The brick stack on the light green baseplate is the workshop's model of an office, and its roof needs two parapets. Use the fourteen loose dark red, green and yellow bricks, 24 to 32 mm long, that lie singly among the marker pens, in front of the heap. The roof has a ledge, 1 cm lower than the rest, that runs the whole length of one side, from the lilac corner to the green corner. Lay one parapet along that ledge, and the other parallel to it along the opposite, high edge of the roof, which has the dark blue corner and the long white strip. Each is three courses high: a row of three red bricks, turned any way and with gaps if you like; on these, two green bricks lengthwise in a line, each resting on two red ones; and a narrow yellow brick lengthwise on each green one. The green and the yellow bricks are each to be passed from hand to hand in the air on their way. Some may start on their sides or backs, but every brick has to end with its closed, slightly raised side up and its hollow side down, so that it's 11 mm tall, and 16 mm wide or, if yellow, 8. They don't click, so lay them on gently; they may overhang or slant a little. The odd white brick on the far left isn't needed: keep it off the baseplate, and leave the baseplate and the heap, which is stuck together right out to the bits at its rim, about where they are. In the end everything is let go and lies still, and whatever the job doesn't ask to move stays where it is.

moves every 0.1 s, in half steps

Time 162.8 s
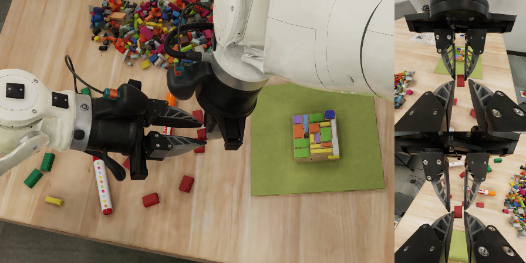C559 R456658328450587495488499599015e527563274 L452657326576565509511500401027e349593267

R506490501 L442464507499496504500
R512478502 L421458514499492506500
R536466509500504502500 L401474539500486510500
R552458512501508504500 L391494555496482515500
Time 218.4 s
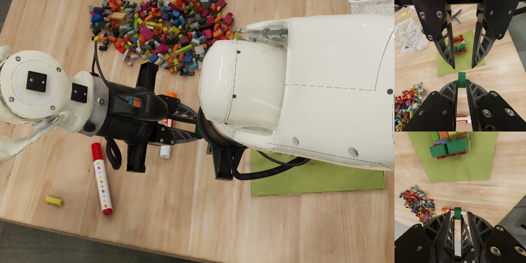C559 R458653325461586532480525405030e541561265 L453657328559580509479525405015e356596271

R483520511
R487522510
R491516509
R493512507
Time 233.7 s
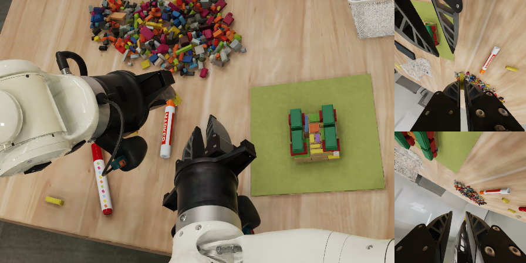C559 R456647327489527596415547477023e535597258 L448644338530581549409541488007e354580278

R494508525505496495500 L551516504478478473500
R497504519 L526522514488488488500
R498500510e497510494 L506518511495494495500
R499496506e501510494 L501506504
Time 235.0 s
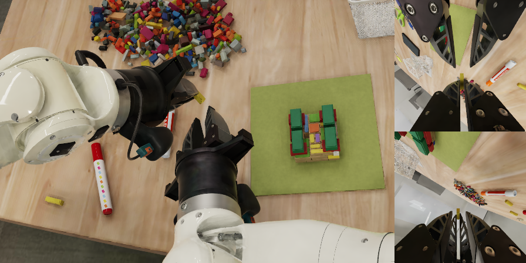C559 R455648332489526596416549477023e533599258 L453647339535582545415548478007e358584279

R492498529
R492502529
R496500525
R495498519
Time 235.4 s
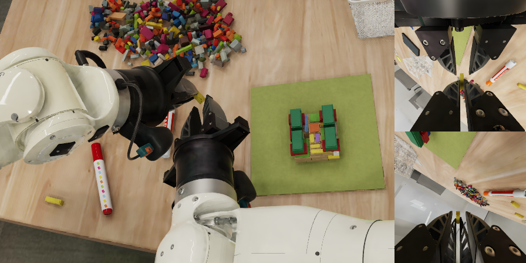C559 R454649337490526596416549478023e531599260 L453647339535582545415548478007e358584279

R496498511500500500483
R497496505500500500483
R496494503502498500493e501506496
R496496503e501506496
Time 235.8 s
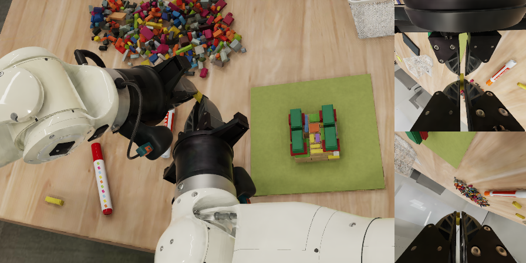C559 R454649338489526596416550477006e530599260 L453647339535582546415548478007e358584279

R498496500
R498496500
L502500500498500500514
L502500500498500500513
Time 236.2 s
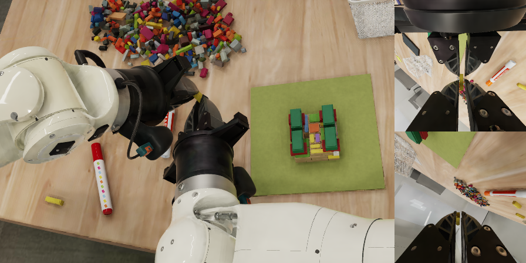C559 R454649338489526596416550478006e531599259 L453647339535582545415548477014e358584279

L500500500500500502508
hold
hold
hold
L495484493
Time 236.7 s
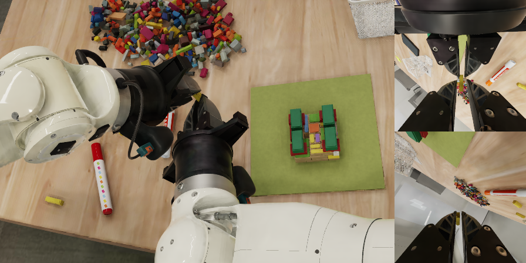C559 R454649338489525596416550478006e531599259 L453647339534582545415547478018e358583279

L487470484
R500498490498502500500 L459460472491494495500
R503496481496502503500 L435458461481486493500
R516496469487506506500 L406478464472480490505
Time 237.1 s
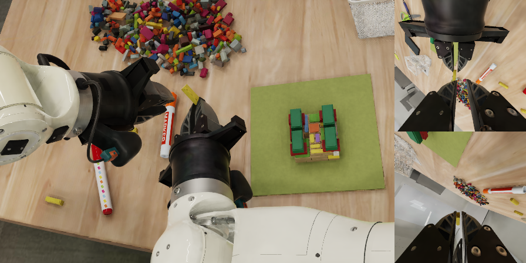C559 R454648335490527596415547477007e532599259 L444641332535586538418548467019e350580273

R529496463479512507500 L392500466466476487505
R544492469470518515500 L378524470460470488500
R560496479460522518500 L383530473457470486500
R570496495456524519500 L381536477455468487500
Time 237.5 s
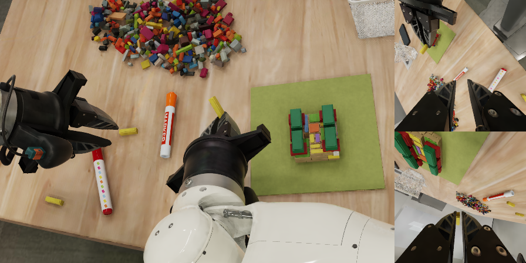C559 R464648329498551586408532479006e539597254 L421645324539591518433541438023e338576261

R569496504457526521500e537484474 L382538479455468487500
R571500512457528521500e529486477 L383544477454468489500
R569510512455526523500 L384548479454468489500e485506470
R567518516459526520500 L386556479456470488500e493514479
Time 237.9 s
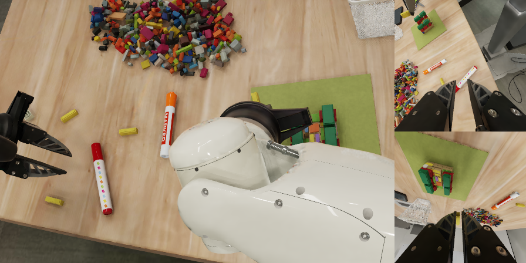C559 R477650330502577564401512489007e545593251 L399654319546589496452521415023e334575254

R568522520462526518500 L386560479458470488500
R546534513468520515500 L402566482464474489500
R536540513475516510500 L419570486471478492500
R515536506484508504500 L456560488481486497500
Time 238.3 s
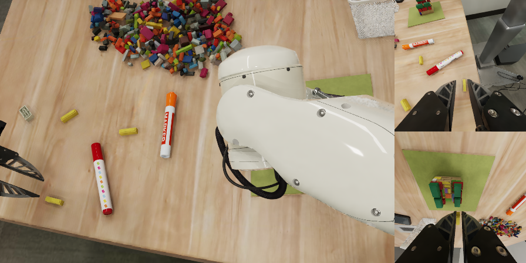C559 R486657332501589546400501501007e545592252 L381666315554582484468503405023e335579254

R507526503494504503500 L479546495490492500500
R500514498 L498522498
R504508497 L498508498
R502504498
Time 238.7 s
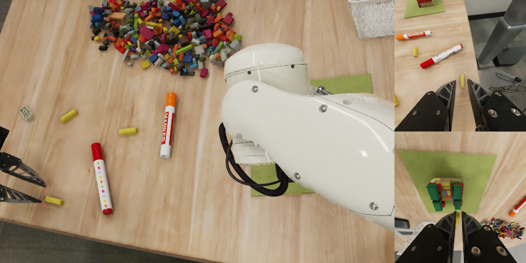C559 R486659333500590544400500502007e545592252 L380670315555582483470500405023e336581256

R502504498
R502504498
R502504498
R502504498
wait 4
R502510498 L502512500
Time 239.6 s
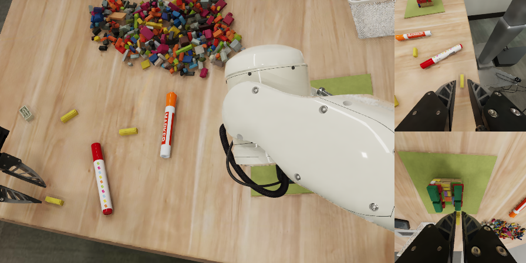C559 R486660332501590544400500502007e544592252 L380671315555582483470500405023e336581256

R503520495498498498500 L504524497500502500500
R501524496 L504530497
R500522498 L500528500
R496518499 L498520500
